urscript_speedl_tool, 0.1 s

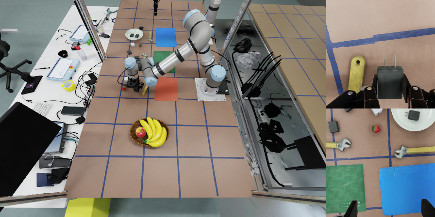R -45 679 1343, -4 100 3, 5 -3 100, 89. L -196 972 712, 0 100 0, -99 0 11, 35. Camera 1019, 3 88 48, 100 -3 0

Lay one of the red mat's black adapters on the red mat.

speedl(in_tool([0.000, 0.000, 0.000, 0.00, 0.00, 0.00]), a=5) # right
rq_move(0) # right
speedl(in_tool([-0.096, -0.246, -0.015, 0.03, -0.01, 1.02]), a=5) # left
rq_move(192) # left
